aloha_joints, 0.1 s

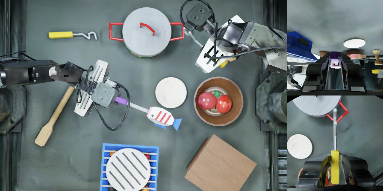R joints -27 -11 30 -1 61 16, 143 -187 134, 10 12 -99, 75 -67 -1, 17. L joints 15 -4 40 -61 31 86, 11 69 105, -31 -62 -72, 91 -42 -3, 16. Camera -2 -3 844, 3 -1 -100, 0 -100 1
[0.258, -0.064, 0.706, -1.063, 0.534, 1.506, 0.24, -0.478, -0.190, 0.525, -0.024, 1.069, 0.278, 0.27]

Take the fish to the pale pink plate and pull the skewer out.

[0.267, 0.012, 0.710, -1.223, 0.399, 1.609, 0.00, -0.349, -0.185, 0.528, -0.075, 1.078, 0.525, 0.00]
